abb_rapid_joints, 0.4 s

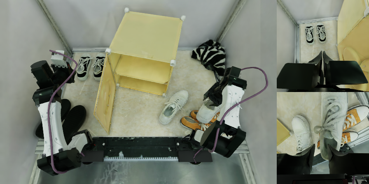R joints -26 70 64 -68 -2 21, 203 -381 174, 27 -8 -96, -71 -69 -14, 37. L joints 18 56 67 -35 26 10, 303 336 327, 92 -15 -36, -16 -99 1, 0. Camera -172 -5 945, 49 2 -87, 0 -100 -2
T_ROB_R: MoveAbsJ [-26.4,69.9,64.4,-68.5,-2.2,20.7], vmax, fine, tool0;
T_ROB_R: g_MoveTo 37.1;
T_ROB_L: MoveAbsJ [18.0,56.0,67.0,-34.8,25.8,10.5], vmax, fine, tool0;
T_ROB_L: g_MoveTo 0.0;

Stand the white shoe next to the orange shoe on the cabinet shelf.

T_ROB_R: MoveAbsJ [-26.8,68.7,55.8,-57.8,-3.8,22.3], vmax, fine, tool0;
T_ROB_R: g_MoveTo 38.0;
